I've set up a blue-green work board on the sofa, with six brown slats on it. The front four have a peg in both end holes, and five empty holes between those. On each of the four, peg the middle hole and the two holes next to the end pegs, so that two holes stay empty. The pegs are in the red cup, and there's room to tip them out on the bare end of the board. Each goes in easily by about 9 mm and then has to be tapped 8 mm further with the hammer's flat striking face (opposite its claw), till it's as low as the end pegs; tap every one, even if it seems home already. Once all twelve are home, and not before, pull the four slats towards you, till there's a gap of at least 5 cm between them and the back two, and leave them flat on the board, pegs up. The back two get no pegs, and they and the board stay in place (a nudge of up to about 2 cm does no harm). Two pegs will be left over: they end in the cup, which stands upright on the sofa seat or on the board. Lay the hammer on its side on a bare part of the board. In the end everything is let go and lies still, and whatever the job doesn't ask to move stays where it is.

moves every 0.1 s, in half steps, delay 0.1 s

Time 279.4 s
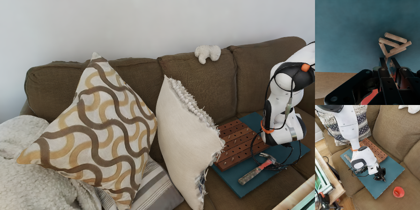C537 R700708465546582535441499581013e633569406

R500508498
R500506498
R500504498
hold
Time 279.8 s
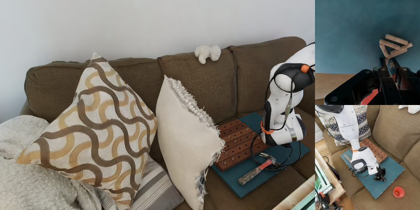C537 R700709465546582535441499581013e633570406

hold
hold
hold
hold
hold
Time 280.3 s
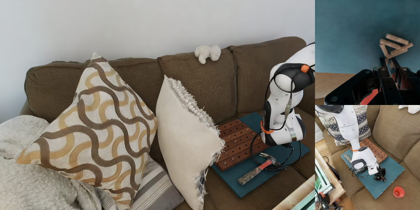C537 R700709465546582534441500581013e633570406

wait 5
R495502497
R491500494
R486500492
R482500491
R480498490
R475498488
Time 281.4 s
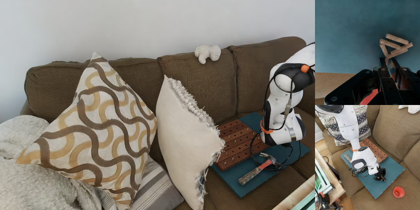C537 R700709465546582534441500581013e632570405

R475498488
R478498490
R478500490
R480500490
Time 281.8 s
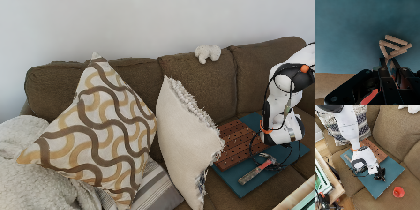C537 R700709465547582534441500581013e632570405

R480500490
R480502490
R480502490
R482502491
R482502491
R482502491
R484502491
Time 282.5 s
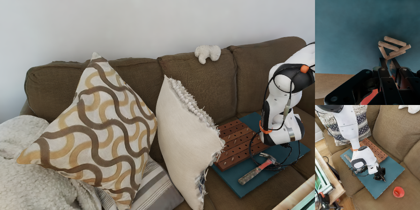C537 R699709465547582534441500581013e631570405

R486502492
R489502494
R491502494
R491502494
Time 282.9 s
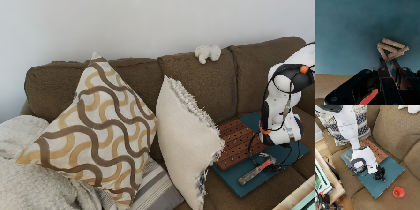C537 R698709464547582534441500581014e630570404

R491502494
R493502493
R491502494
R491502494
R493502493
R493502493
R493502493
R493502493
R488500492
R486498492
R486498492
R488498492
R493500493
R495500495
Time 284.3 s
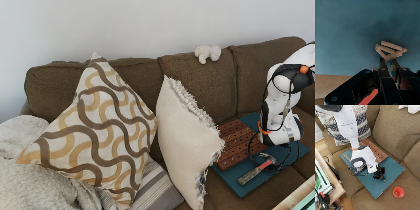C537 R697709464546582534440500580013e630569404

R497500494
R497502494
R497502494
R497502494
R497502494
R497502494
R497502494
R497502494
R497502494
R497502494
R497502494
R497502494
R497502494
R497502494
R497502494
R499500494500500500507
R503498495500500500507
R506496497
R507496503
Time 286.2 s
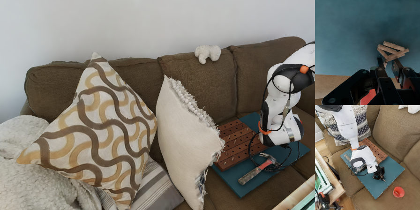C537 R697709463547582534441501581021e630569404

R509496504
R511496506
R516496509
R518496511
R518496511
R518498511
R518498511
R518500511
R518500511
R518500511
R518502511
R518502511
R518502511
R518502511
R518502511
R518502511
R518502511
R518502511
R518502511
R518502511
R518502511
R518502511
R518502511
R518502511
R518502511
R518498511
R519494513
R519492513
R519490513
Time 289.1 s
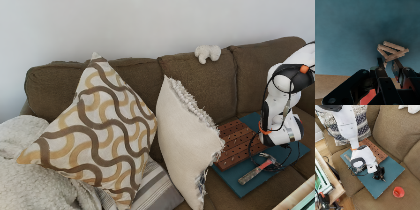C537 R697709463546582533441501580021e630569404

R519490513
R518490511
R518490511
R518492511
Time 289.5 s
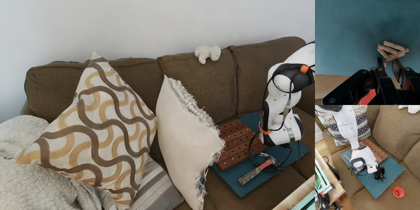C537 R697709463546582533440501580020e631569405

R518492511
R514494510
R506494511
R500496510
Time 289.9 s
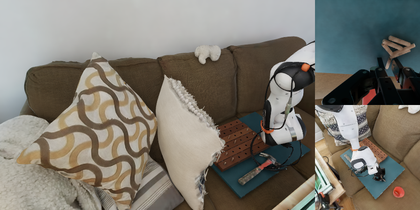C537 R700709464546582532441501581020e632568406

R496496509
R495498507
R495498507
R495500507
R495500507
R495502507
R495502507
R495502507
R495502507
R495502507
R497502505
R498502502
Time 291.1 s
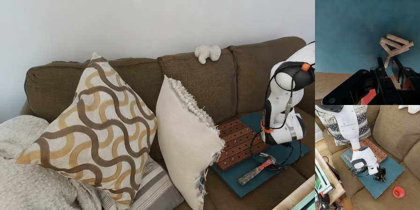C537 R700708465546582533441500581020e633569406

hold
hold
hold
hold
hold
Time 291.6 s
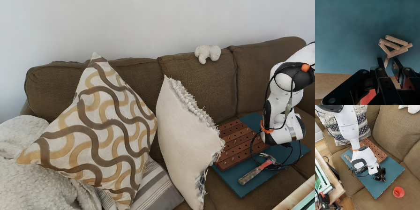C537 R700709465546582534441500581020e632569406

hold
hold
hold
hold
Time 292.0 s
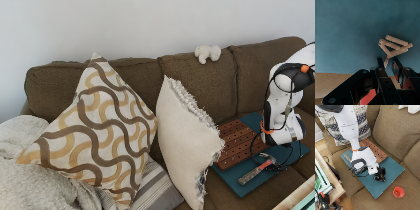C537 R700709465546582534440500580020e632569405

hold
R500500500500500500480
R500500500500502500480
R500500498500502500484
R502500498498502500494
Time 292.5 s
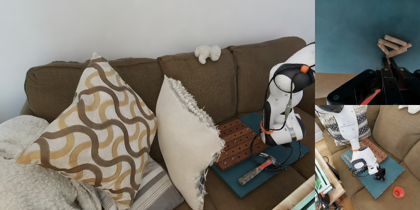C537 R699709465546582534440500580004e632569405

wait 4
R497478496
R495454495496500503496
R473428487490502514496
R452406474484502525496
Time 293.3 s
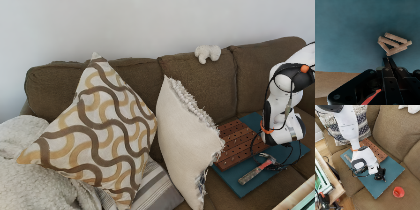C537 R700707465546582534441500581004e633565406

R426394461475502539496
R409388450470502548496
R401394447467502553496
R396402446467500555496
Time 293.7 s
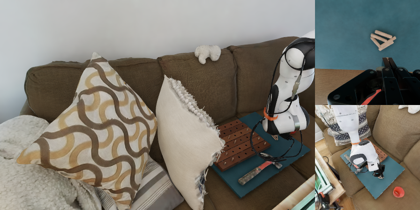C537 R691697461533592523445499583004e642547408

R396424446469498555496
R398442446471498554496
R403458447473498552496
R407466450475498549496
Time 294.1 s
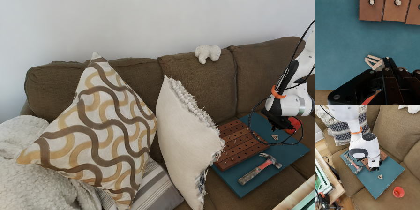C537 R676692454508599507449498586004e661529408

R410470454477496549496
R410472456476496547496
R411472460476496547496
R414474465478498547496
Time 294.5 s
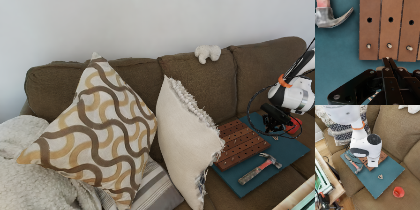C537 R662691446483598492451499587004e678525407

R415476471478498547496
R416484475480500546496
R416492477481502548496
R414496477481504548496
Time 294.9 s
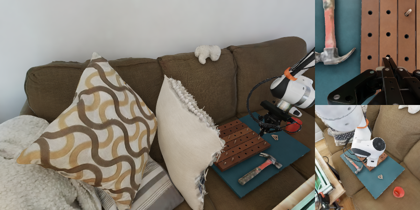C537 R649688439461590479452500588004e691528405

R412498478479504549496e565562502
R411498480479504549496e558570504
R418506487480504546496
R425512492484504544496
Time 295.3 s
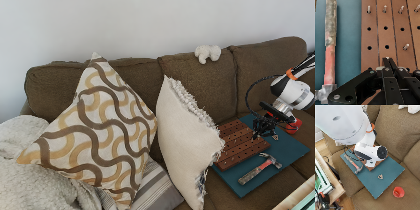C537 R635689432440572467454502589004e700537406

R449512501490504532496
R463520507495504527496
R473522509496504523496
R478520510496504521496
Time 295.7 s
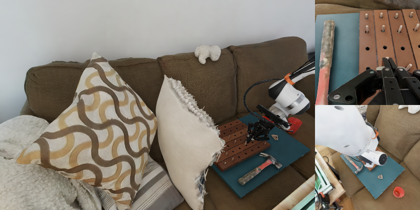C537 R629692430431563464455502589004e703546406

R482516513497504517496
R489514516500502512496
R493512518503502507496
R497508517505500505496
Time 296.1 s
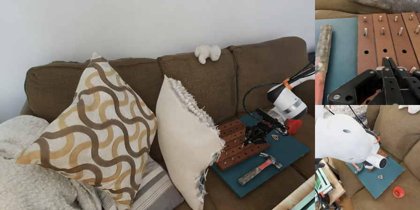C537 R627696429427558463456502590004e704552407

R499506516
R501502516
R503502514
R502500512
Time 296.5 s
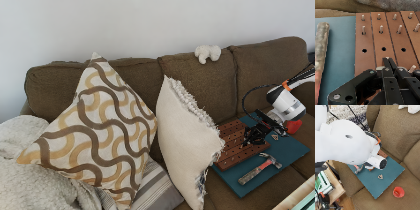C537 R627697430427557464457502590004e705555407

R502500512
R502498512
R504498511
R504498511
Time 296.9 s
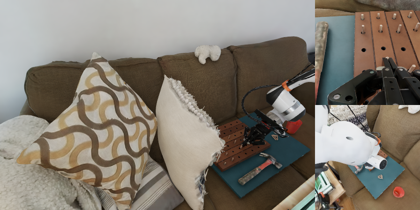C537 R627698430426557464457501590004e705555407

R504498509
R503500507
R503500506
R501500504
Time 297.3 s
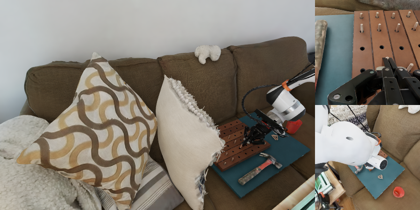C537 R627698431426557464457500590004e705556407

R500502502
hold
hold
hold
hold
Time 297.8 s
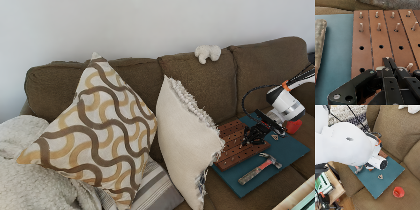C537 R627698431426557464456500590004e705556407

hold
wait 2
R502502500
hold
hold
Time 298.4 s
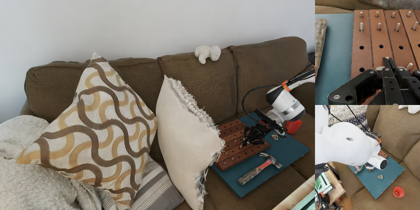C537 R627698431426557464456499590004e705556407

R500502500
hold
R500502500
hold
R500502500
R500502500
R500504500
hold
hold
hold
R500502500
R500504500
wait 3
R502504500
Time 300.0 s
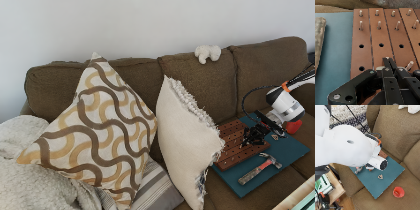C537 R627700432426557465456499590004e705557407

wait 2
R502504500
R502504500
R502504498
R502506498
R502506498
R502508500
R502508500
R502510500
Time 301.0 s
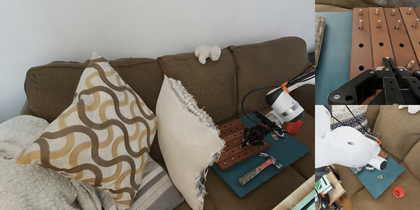C537 R627700431426557465456499590004e705558407

R502510500
R502510500
R502508500
R502504500
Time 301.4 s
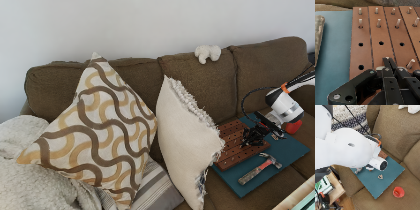C537 R627701431426557465457499590004e705559407

R502504500
hold
hold
hold
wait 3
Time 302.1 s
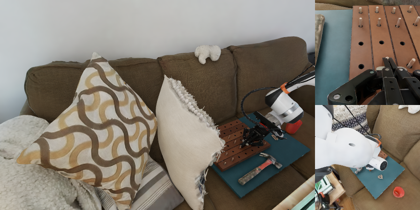C537 R627702431426557464456500590004e704559407

hold
hold
hold
R502498500498502500514
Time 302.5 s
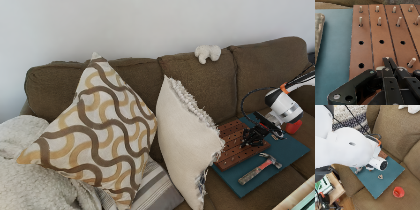C537 R627702431427558464456500590004e704559407

R500498498498502500509
R500496498498502500508
R498496500
R507472505500502500500
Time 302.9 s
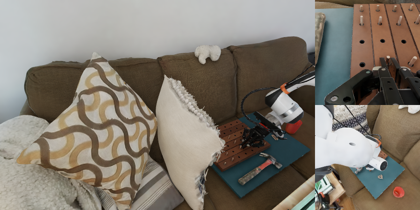C537 R627702431427558464456500590013e704559407

R516448509
R541436521502508487500
R560428527502514475500
R577430528504520465500
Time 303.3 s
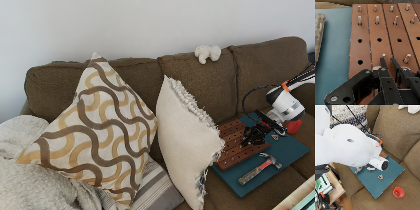C537 R633697436429562467459502591013e704552406

R588438524506522456500
R571454509506518464500
R572462507505518462500
R577472510504520457500
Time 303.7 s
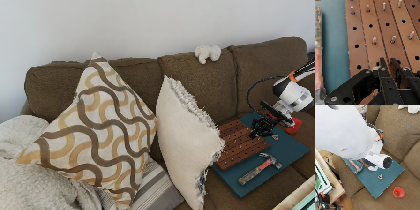C537 R642691441437573474468506594013e703541405

R562480507503516463500
R565482512505518460500
R574484517506520458500
R561486511506518464500
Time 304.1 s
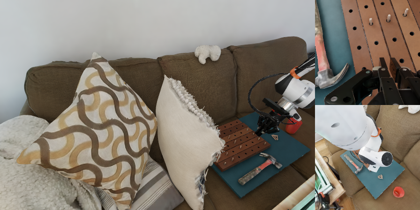C537 R654691446451585481479509597013e697533405

R567488512505518462500e439448499
R576490516506520458500
R563492511506516466500
R565490512506518464500
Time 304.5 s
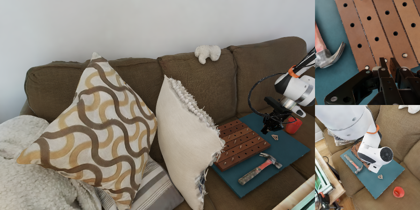C537 R663691450464592486488510599013e690529406

R572492517505522460500
R561492509504518467500
R565494512506518464500
R572494517507520460500
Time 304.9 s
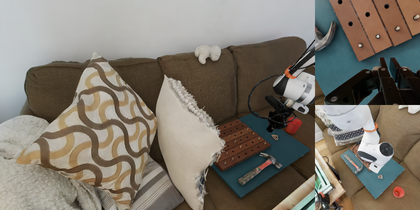C537 R672691454479597490498510599013e681527407

R561496511506516468500
R561496513506516468500
R560498515506516468500
R564500517506516468500
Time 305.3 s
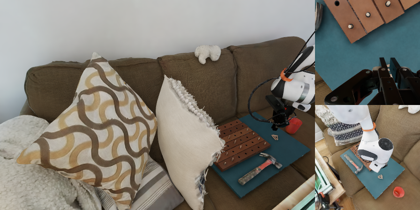C537 R683690457497600493510507599013e670526408

R545504512506512477500
R539510511505510481500
R538516507505508483500
R542518506503508483500
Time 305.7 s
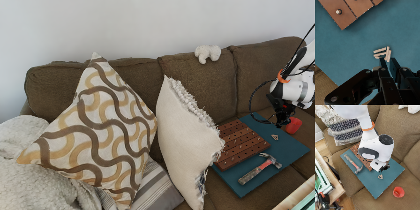C537 R688688460506600495516504599013e663527408

R538520505503506485500
R533520504503504485500
R529520503504504487500
R529520503504504487500
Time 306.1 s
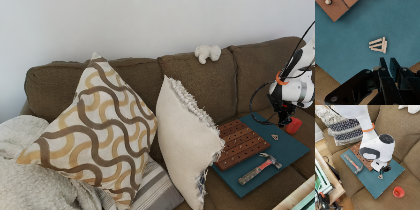C537 R691688461512599495519502598013e659529408

R529520503504504487500
R527520501502504489500
R520520498503502493500
R515518495
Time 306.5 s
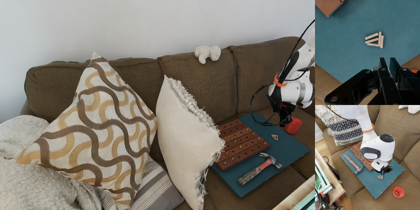C537 R693689463516599496521501598013e657530409

R513518494
R513516492
R513516492
R511514492
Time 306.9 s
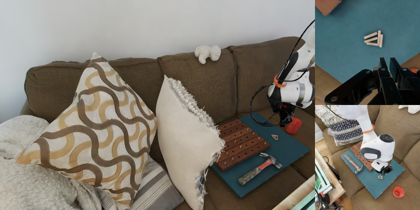C537 R694689463516599496521500598013e656531409

R507512493
R503506495
hold
hold
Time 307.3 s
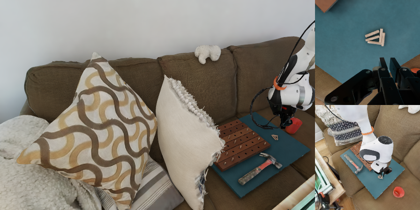C537 R695691462518598497520500598013e656533409

R498496500
R496496501
R496496501
R494496501
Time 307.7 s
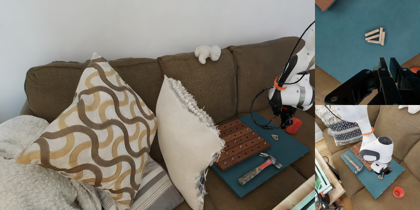C537 R695691462518598497521500598013e657533409

R494496501
R494496501
R496496501
R498496500
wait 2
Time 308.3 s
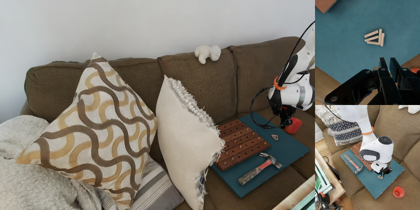C537 R695691462517599497521499598013e657533409

hold
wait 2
R486514499499498504500
R474528501500500510500
R464540503501500514500
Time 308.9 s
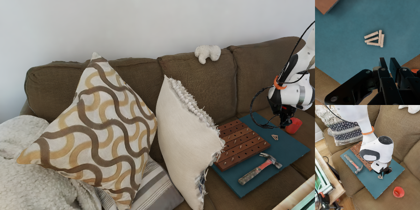C537 R693692462515599497521500598013e658533410

R463548509503500516500
R466556514505500513500
R468562516505500513500
R468568516505502513500
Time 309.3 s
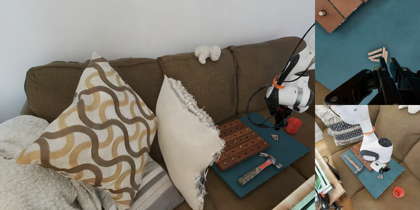C537 R685697462505600498521501598013e664535411

R466572514505502513500
R480566512503502507500
R492558510
R501550508
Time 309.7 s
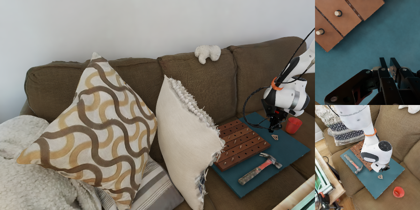C537 R681702463499600498522502598013e668539412

R503544506
R503540506
R505538503
R507536503
